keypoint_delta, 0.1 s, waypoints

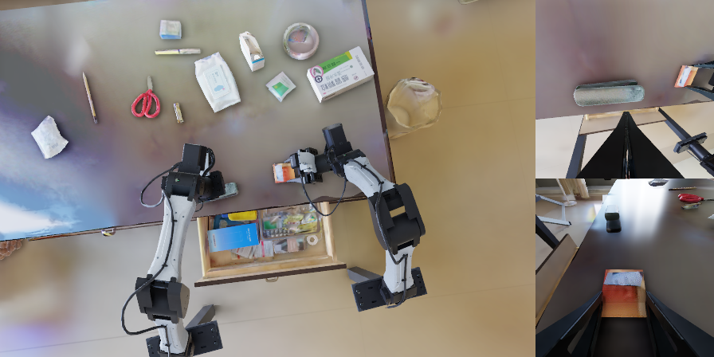R 68 1220 187, -86 50 -14, -15 1 99, 57. L -145 1135 124, 25 97 6, 94 -26 24, 0. Camera 1233, 0 99 13, 100 0 0

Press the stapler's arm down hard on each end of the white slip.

R431479486501500502502500493 L514509507499501497498501497
